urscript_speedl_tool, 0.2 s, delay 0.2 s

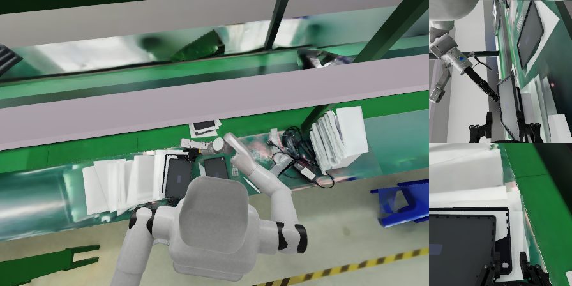R -133 1091 363, -75 66 7, 4 -6 100, 28. L -182 1094 129, 57 10 82, -5 100 -8, 36. Camera 1210, 1 93 36, 100 -2 0

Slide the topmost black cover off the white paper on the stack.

speedl(in_tool([0.001, -0.014, 0.001, 0.00, 0.00, 0.00]), a=5) # right
rq_move(146) # right
speedl(in_tool([0.011, 0.002, -0.011, 0.00, 0.00, 0.00]), a=5) # left
rq_move(123) # left
